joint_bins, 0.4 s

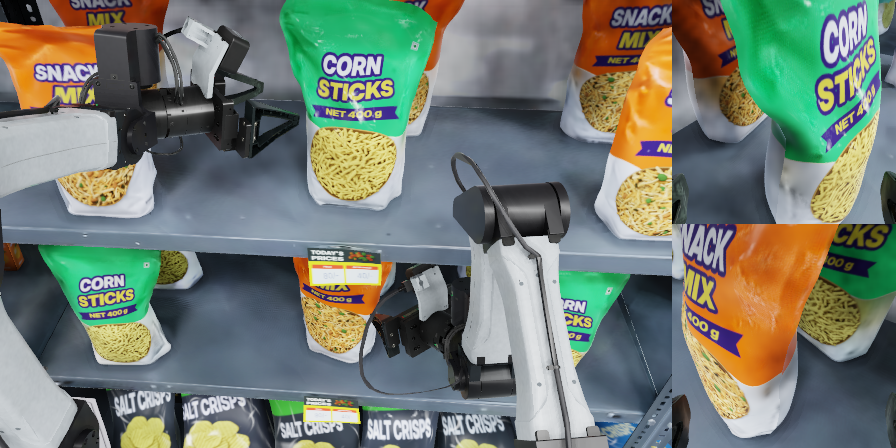R joints 9 151 38 88 -27 -11, 398 -112 -211, 73 57 -38, 61 -79 -1, 98. L joints -6 87 60 10 47 11, 415 81 159, 57 -80 -19, -81 -58 2, 98. Camera -246 -51 551, 74 5 -67, 7 -100 0

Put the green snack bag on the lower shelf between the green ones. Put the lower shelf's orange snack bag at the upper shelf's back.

139 128 142 124 139 137 255 117 139 136 135 120 123 255
